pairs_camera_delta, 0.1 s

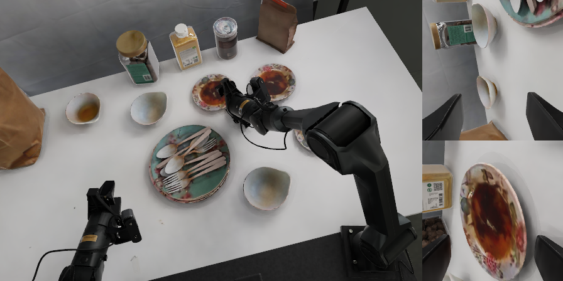R 42 -128 942, -42 -33 84, 44 74 51, 73. L -233 125 738, 2 -61 79, 8 79 61, 50. Camera 838, -12 -42 -90

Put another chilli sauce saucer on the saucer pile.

R: position x=-9 y=-11 z=+4 rotation rx=+0.3 ry=-0.3 rz=+0.0 grip=+1 | L: position x=+0 y=+0 z=+0 rotation rx=-0.1 ry=+0.0 rz=+0.0 grip=+1
